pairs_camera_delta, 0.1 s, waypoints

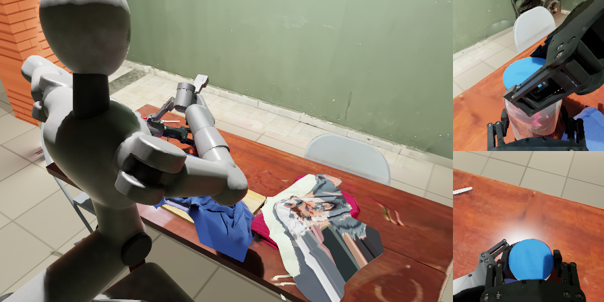R -102 -110 1421, 13 23 96, 97 15 -17, 61. L -121 -54 1460, 93 18 33, 17 58 -80, 68. Camera 891, 0 -81 -59

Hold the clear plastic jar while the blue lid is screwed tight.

R: position x=+0 y=-1 z=+0 rotation rx=+0.0 ry=-0.1 rz=+0.3 grip=+9 | L: rotation rx=+0.1 ry=+0.1 rz=-0.1 grip=-14
